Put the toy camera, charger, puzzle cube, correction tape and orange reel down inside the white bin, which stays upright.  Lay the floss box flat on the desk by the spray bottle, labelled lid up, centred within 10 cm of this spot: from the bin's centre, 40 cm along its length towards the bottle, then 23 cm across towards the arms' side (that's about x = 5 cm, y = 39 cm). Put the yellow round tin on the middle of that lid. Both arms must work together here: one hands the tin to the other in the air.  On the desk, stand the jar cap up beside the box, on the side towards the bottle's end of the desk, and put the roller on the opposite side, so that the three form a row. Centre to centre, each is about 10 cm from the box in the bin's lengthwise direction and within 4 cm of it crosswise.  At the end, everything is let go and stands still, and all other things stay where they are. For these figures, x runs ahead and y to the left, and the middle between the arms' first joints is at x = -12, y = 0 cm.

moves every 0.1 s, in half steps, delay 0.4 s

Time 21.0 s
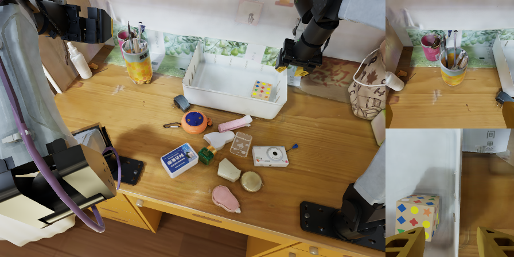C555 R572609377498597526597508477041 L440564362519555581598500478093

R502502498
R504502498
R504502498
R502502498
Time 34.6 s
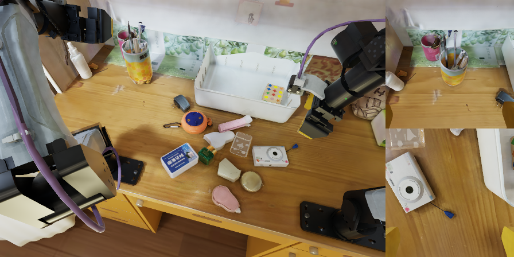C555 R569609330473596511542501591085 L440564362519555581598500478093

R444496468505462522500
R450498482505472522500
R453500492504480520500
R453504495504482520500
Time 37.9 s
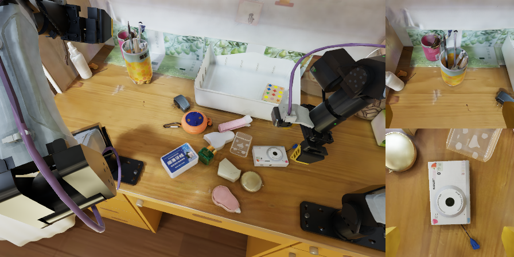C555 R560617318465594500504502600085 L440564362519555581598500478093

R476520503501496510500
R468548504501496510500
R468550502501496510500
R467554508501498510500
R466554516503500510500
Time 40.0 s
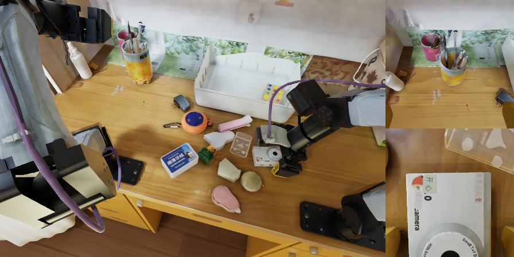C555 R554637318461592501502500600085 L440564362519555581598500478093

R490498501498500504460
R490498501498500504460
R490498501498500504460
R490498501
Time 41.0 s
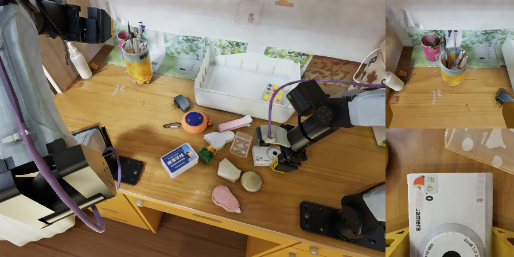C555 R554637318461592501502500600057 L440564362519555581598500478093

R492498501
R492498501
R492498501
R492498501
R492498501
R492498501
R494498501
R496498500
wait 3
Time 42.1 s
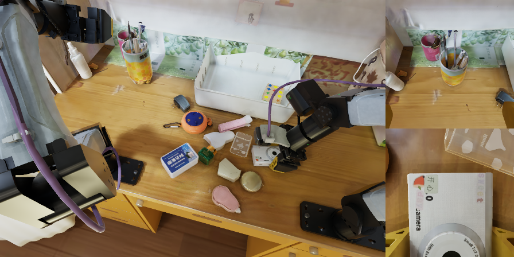C555 R554637318461592500503501600057 L440564362519555581598500478093

R498466500
R498430502
R495386513
R496358517
R493356525498504498490
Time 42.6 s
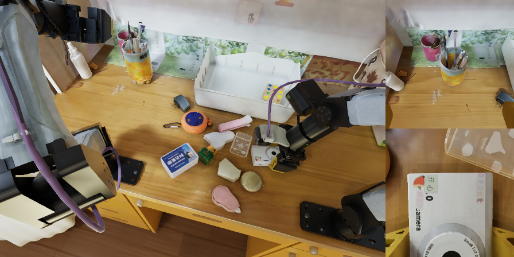C555 R553637318460592500502501600057 L440564362519555581598500478093

R491368527493506495490
R490406533489506493490
R488444538485506492490
R489468542485506490490
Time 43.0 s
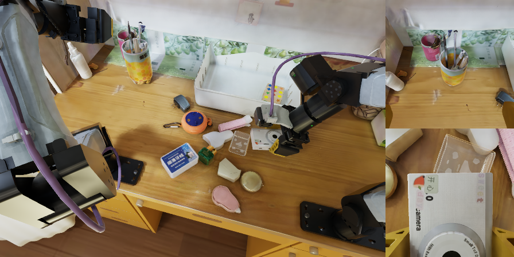C555 R550620324457590504502497600057 L440564362519555581598500478093

R495478527489506491490
R490482537495504495490
R487486546495504495490
R480490567497506494490
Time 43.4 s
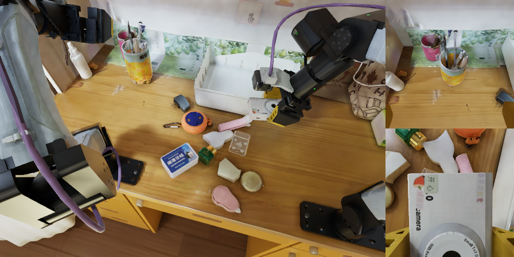C555 R545604334457590504504497600057 L440564362519555581598500478093

R486494552497504494490
R486494550499504494490
R485494556499504494490
R478494571499506494490
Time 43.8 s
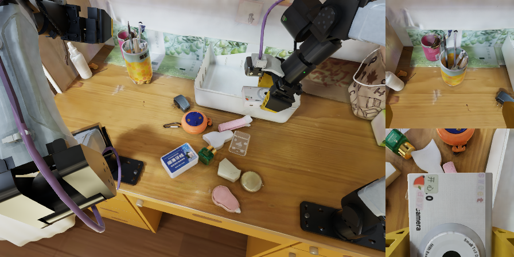C555 R542602342458591502505500600057 L440564362519555581598500478093

R486498554499506494490
R488506552497506494490
R488508554497504494490
R480510571499506494490
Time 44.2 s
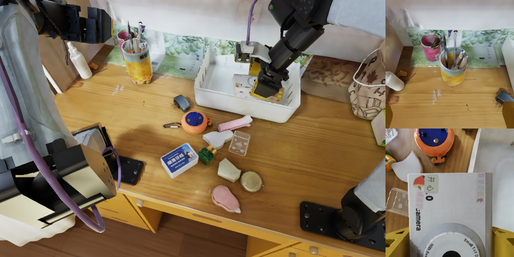C555 R537601353458591502506500600057 L440564362519555581598500478093

R488510552499504494490
R491524545497506492490
R491534545497506492490
R485546558497506492490
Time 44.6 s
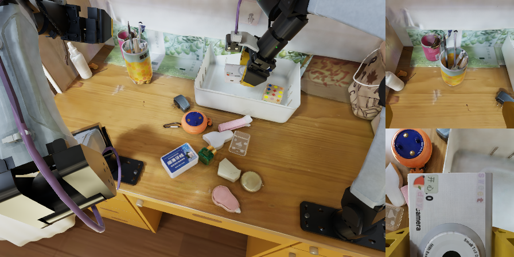C555 R532602364457590503508500600057 L440564362519555581598500478093

R493540543499504492490
R498550532499504492490
R501558526501504494490
R498572534503506494490
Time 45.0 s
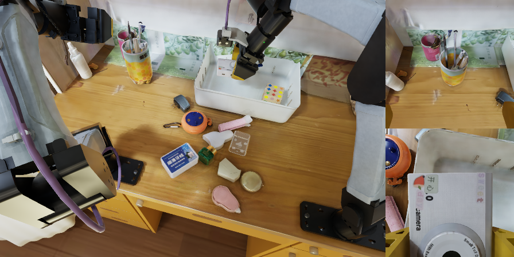C555 R528606374457590503509501600057 L440564362519555581598500478093

R500566532503504494490
R505576524503504494490
R508574515503504494490
R510570513505504493490
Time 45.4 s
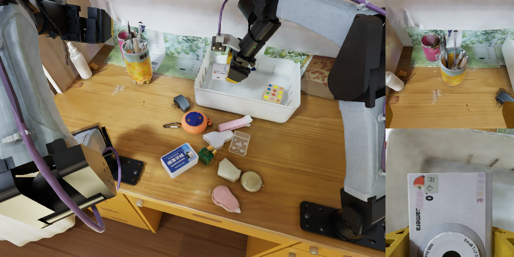C555 R525614378458591501510503599057 L440564362519555581598500478093

R508562515505502495490
R508554517507502495490
R508548515505502495490
R509542511505502493490
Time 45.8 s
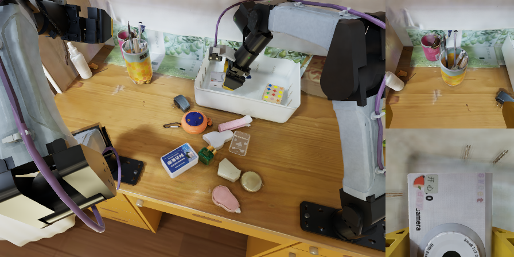C555 R525624380458591500511505599057 L440564362519555581598500478093

R509538511505502493490
R511536507503502494490
R513536507503502494490
R513538505501502494490
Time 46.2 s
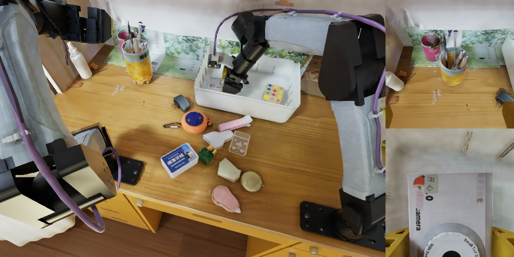C555 R524631381458591501511504599057 L440564362519555581598500478093

R513536505501502492490
R513530505501502492490
R513524505501502494490
R514520502503502494490
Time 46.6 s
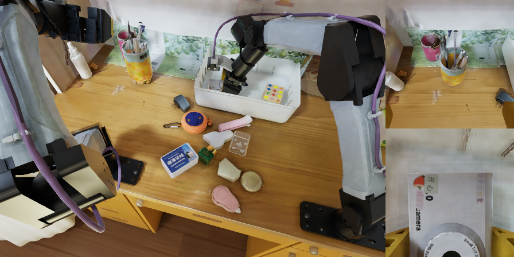C555 R524633381457590502511503599057 L440564362519555581598500478093

R514518502503502494490
R514516502501502492490
R513510505503502494490
R513510507503502494490
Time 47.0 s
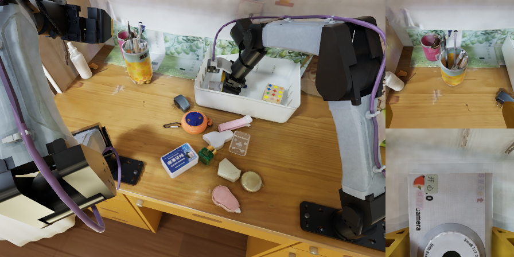C555 R524635381457590502511503599057 L440564362519555581598500478093

R513508507503502494490
R513510507503502494490
R513508507503502494490
R513508507503502494490
R513508505503502494490
R513508505503502494490
R513510507503502494490
R513510505503502494490
R513510505503502494490
R513508505503502494490
R513510505503502494490
R513510505503502494490
R513510505503502494490
R513510505501502494490
R513510505501502494490
R513510505501502494490
R513510505501502494490
R513510505501502494490
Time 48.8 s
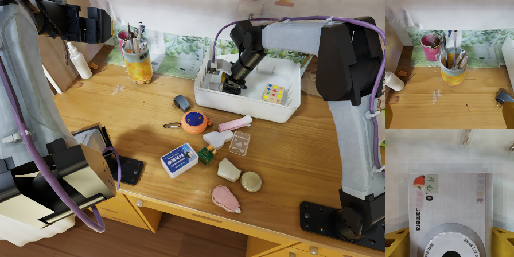C555 R524636381457590502511503599057 L440564362519555581598500478093

R512510503501502494518
R512508503501502494518
R510508503501502494517
R510508501
R508508501
R508506499
R508506499
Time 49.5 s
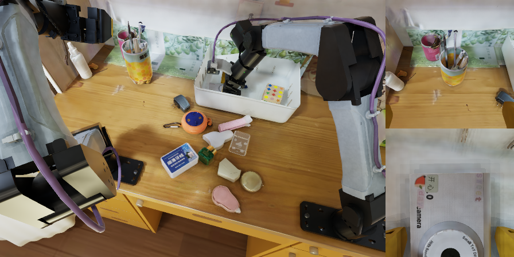C555 R524637381458591503511502599073 L440564362519555581598500478093

R508472499
R508438499
R506392499
R506354499
R508338479500510496500
R512340452495518493500
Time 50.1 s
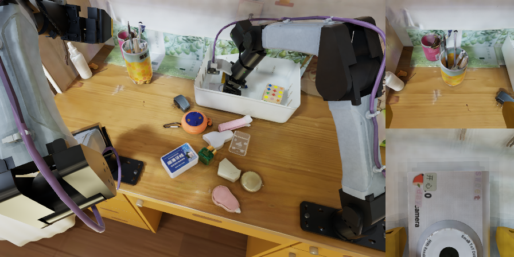C555 R525636382459591503512502599074 L440564362519555581598500478093

R514374418491528491500
R511390402495534491500
R508406400497536490500
R507432407499540492500
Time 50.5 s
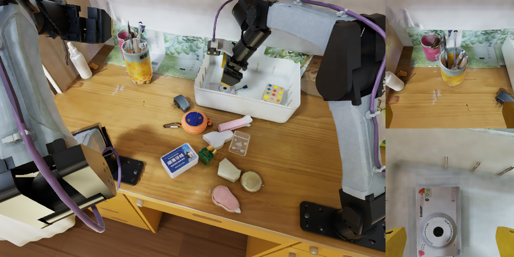C555 R523619385458591507514499599074 L440564362519555581598500478093

R508456412501542492500
R510472416501544492500
R505468425507544493500
R502464431512544497500
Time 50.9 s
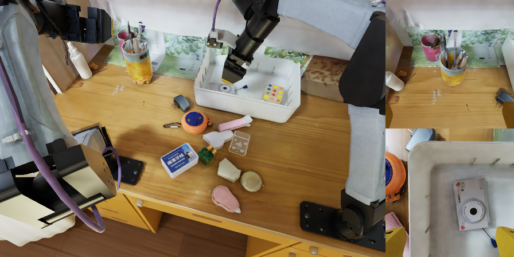C555 R523606370463593507526503596074 L440564362519555581598500478093

R502462433512544497500
R502464431512546499496
R504466431510548499500
R506470431510548497500
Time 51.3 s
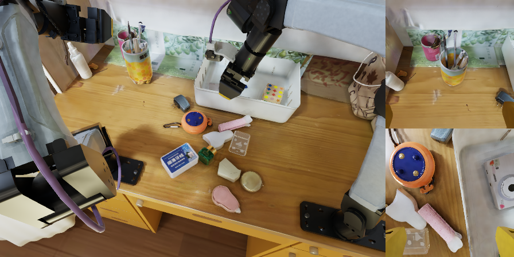C555 R523606354471595508542506590074 L440564362519555581598500478093

R506470431510548499500
R508472429510548497500
R512474428508548497500
R514474428508548497500
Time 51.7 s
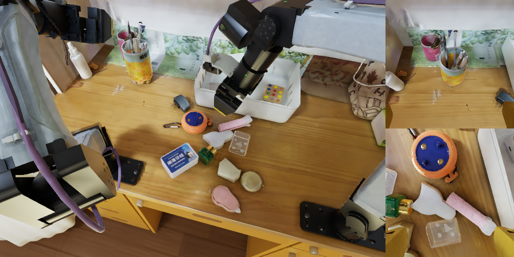C555 R521605339476596512557504582071 L440564362519555581598500478093

R519478423504550496500
R525480423503550494500
R527482422503550494500
R529482422503550494500
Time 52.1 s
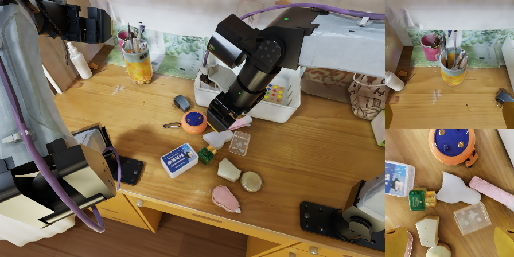C555 R518604326480597516571503571071 L440564362519555581598500478093

R529482424503550494500
R529486424503550494500
R531490424503550494500
R531492426503550494500
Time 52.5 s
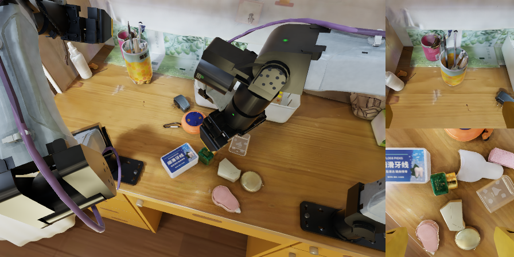C555 R516603312485597517582503557071 L440564362519555581598500478093

R531512442505544495500
R532528462507536495500
R532536478507530495500
R517526490510524499500
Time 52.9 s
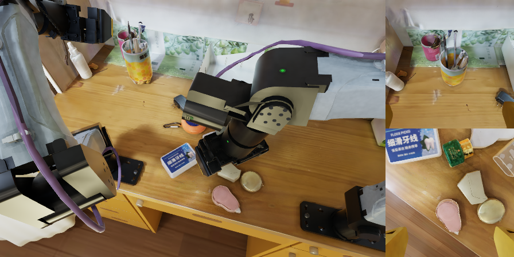C555 R515604297490598517591502541071 L440564362519555581598500478093

R506514497510518503500
R505512505510512503500
R507516511510508501500
R508518515510504499500
